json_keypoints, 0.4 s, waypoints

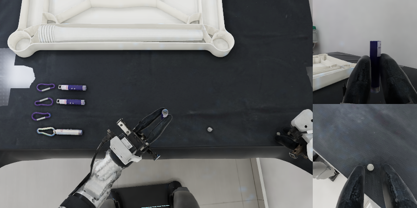R 227 -354 16, 47 33 -82, 57 -82 0, 18. L 277 -50 134, 55 -76 35, -81 -59 1, 12. Camera 149 -8 719, 26 -5 -96, -11 -99 3
{"right": {"points": [170.8, -392.9, 114.5, 216.5, -338.2, 16.1, 238.0, -369.4, 16.1]}, "left": {"points": [210.8, 41.4, 92.7, 264.3, -58.8, 134.5, 289.8, -40.3, 134.2]}}

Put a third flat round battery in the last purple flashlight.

{"right": {"points": [171.2, -392.6, 108.0, 216.2, -337.2, 9.6, 238.5, -369.2, 9.5]}, "left": {"points": [210.9, 41.5, 92.8, 269.1, -55.3, 134.7, 285.3, -43.5, 134.5]}}
